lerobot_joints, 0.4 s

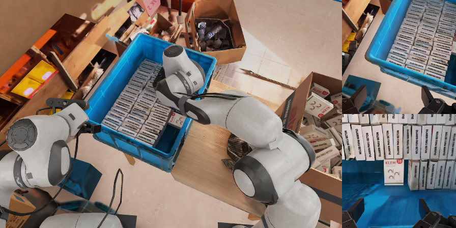R joints 15 24 19 -92 -15 113 -32, 579 15 237, 3 -10 -99, 94 -34 7, 88. L joints 5 -64 7 -161 2 125 8, 348 364 391, 47 0 -88, -1 -100 -1, 88. Camera 21 27 1152, 47 2 -88, 7 -100 1
{"right_j1.pos": 14.8, "right_j2.pos": 24.2, "right_j3.pos": 19.3, "right_j4.pos": -92.3, "right_j5.pos": -15.0, "right_j6.pos": 112.7, "right_j7.pos": -31.7, "right_grip.pos": 100, "left_j1.pos": 4.5, "left_j2.pos": -63.8, "left_j3.pos": 6.7, "left_j4.pos": -161.0, "left_j5.pos": 2.5, "left_j6.pos": 125.1, "left_j7.pos": 7.9, "left_grip.pos": 100}

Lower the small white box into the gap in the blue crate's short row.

{"right_j1.pos": 14.8, "right_j2.pos": 24.2, "right_j3.pos": 19.5, "right_j4.pos": -92.3, "right_j5.pos": -14.9, "right_j6.pos": 112.6, "right_j7.pos": -31.8, "right_grip.pos": 100, "left_j1.pos": 4.5, "left_j2.pos": -63.8, "left_j3.pos": 6.7, "left_j4.pos": -161.0, "left_j5.pos": 2.5, "left_j6.pos": 125.1, "left_j7.pos": 7.9, "left_grip.pos": 100}
